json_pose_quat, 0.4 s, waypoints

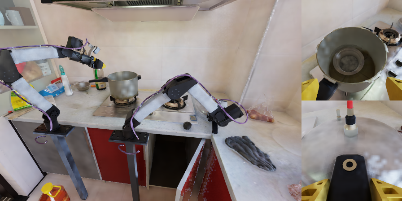R 233 -730 56, 92 -13 -36, -18 -98 -11, 44. L 322 28 326, 64 -64 -43, -71 -71 1, 78. Camera -529 -425 542, 87 12 -48, 14 -99 0
{"right": {"position": [0.233, -0.730, 0.056], "rotation": [0.006, 0.819, -0.103, 0.564], "gripper": 0.044}, "left": {"position": [0.322, 0.028, 0.326], "rotation": [0.207, 0.783, -0.320, 0.492], "gripper": 0.078}}

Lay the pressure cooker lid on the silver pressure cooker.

{"right": {"position": [0.271, -0.685, 0.192], "rotation": [0.015, 0.806, -0.076, 0.587], "gripper": 0.000}, "left": {"position": [0.323, 0.028, 0.326], "rotation": [0.208, 0.781, -0.325, 0.491], "gripper": 0.079}}
